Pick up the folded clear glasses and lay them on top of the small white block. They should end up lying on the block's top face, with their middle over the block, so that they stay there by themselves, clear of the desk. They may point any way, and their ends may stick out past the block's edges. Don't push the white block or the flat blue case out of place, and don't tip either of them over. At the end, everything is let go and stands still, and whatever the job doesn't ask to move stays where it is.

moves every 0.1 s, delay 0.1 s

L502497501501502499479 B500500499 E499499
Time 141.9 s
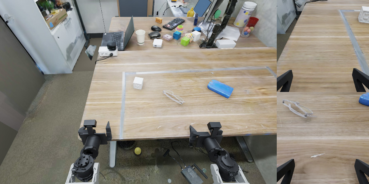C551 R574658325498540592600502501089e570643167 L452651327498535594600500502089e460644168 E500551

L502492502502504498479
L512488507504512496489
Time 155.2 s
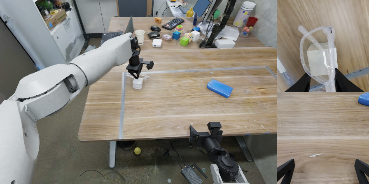C551 R574658325498540592600502501089e570643167 L498646398516599494464500407035e434581309 E500551

L500505497
L500508495
L499510494499500500500
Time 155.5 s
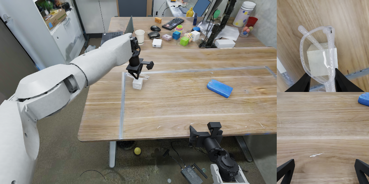C551 R574658325498540592600502501089e570643167 L499647398516599494464501407035e434581309 E500551

L499509495
L499508498
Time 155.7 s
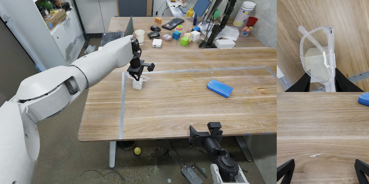C551 R574658325498540592600502501089e570643167 L499649396516598494463500407035e434582308 E500551

L499507500
L499508500
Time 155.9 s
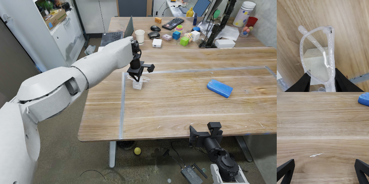C551 R574658325498540592600502501089e570643167 L499650396516598494464500407035e434583308 E500551

L499508500
L499505500
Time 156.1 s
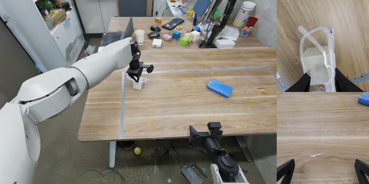C551 R574658325498540592600502501089e570643167 L498652397516599494464500407035e434583308 E500551

hold
hold
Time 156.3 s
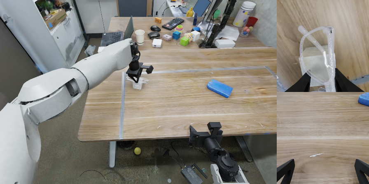C551 R574658325498540592600502501089e570643167 L498652397516599494464500407035e434583308 E500551

hold
hold
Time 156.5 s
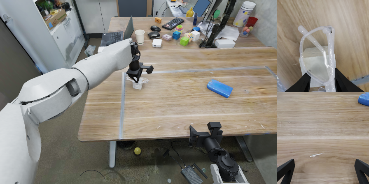C551 R574658325498540592600502501089e570643167 L498652397516599494464500407035e434583308 E500551

hold
L500500500500500500534
L500500500500500500534
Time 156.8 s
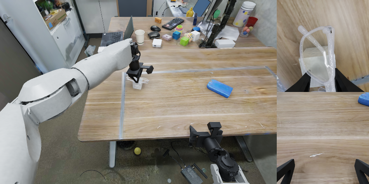C551 R574658325498540592600502501089e570643167 L498652397516599494464500407040e434583308 E500551

L500500499500500500523
L500500499500500500505
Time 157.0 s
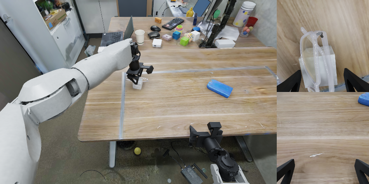C551 R574658325498540592600502501089e570643167 L498652397516599494464500407065e434583308 E500551

hold
hold
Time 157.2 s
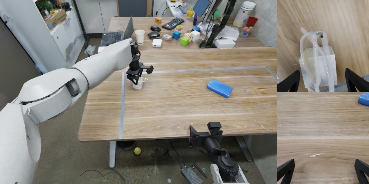C551 R574658325498540592600502501089e570643167 L498652397516599494464500407067e434583308 E500551

hold
L500496500
L500492500
L500476500
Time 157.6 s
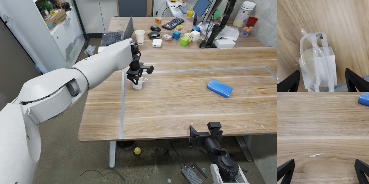C551 R574658325498540592600502501089e570643167 L499652396516598493463500407067e434583308 E500551

L499461500
L498451503
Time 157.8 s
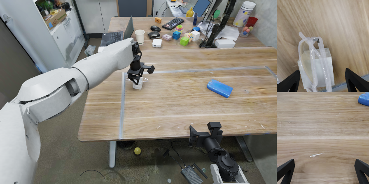C551 R574658325498540592600502501089e570643167 L499649395515599492463498407067e433582308 E500551

L497448505
L498463504
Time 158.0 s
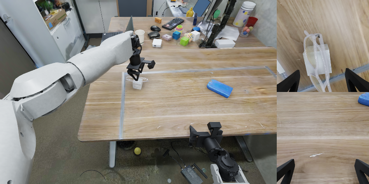C551 R574658325498540592600502501089e570643167 L499640395515599493463499407067e432578309 E500551

L499480502
L500493500
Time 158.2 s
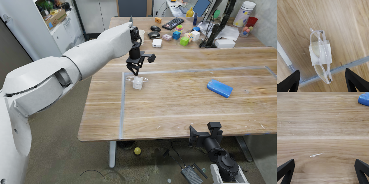C551 R574658325498540592600502501089e570643167 L499631397516599495463501407067e430574310 E500551

L499500498e499495501
L499501498e499496501
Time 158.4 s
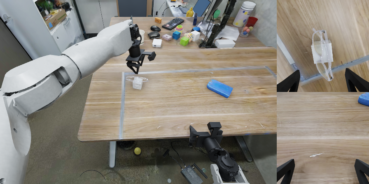C551 R574658325498540592600502501089e570643167 L499631397516599494463500407067e430574310 E500551

L498499500
L498497502
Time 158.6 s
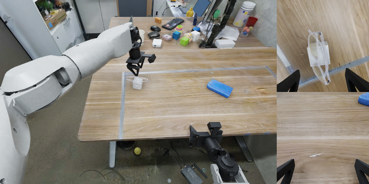C551 R574658325498540592600502501089e570643167 L499633395515599492463499407067e430574310 E500551

L499497502
L499498501
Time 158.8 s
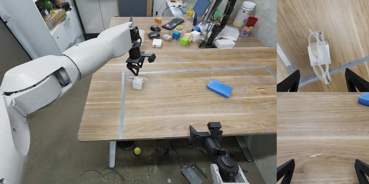C551 R574658325498540592600502501089e570643167 L499632396516599493463499407067e430574310 E500551

hold
hold
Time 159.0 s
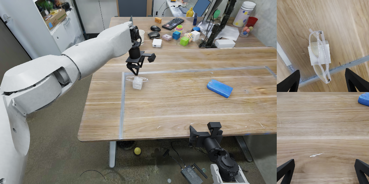C551 R574658325498540592600502501089e570643167 L499632396516599493463499407067e430574310 E500551

hold
hold
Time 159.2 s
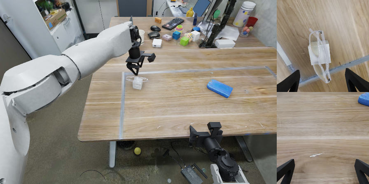C551 R574658325498540592600502501089e570643167 L499632396516599493463499407067e430574310 E500551

hold
hold
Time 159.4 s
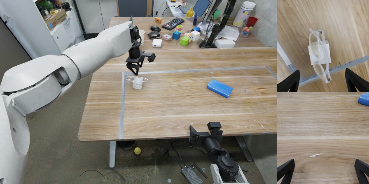C551 R574658325498540592600502501089e570643167 L499632396516599493463499407067e430574310 E500551

hold
hold
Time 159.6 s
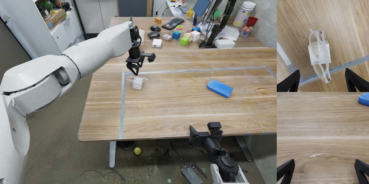C551 R574658325498540592600502501089e570643167 L499632396516599493463499407067e430574310 E500551

hold
hold
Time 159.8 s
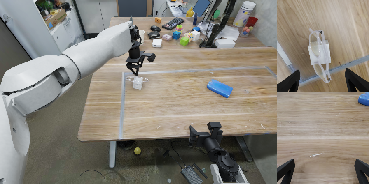C551 R574658325498540592600502501089e570643167 L499632396516599493463499407067e430574310 E500551

hold
hold
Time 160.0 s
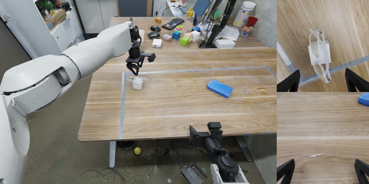C551 R574658325498540592600502501089e570643167 L499632396516599493463499407067e430574310 E500551

done
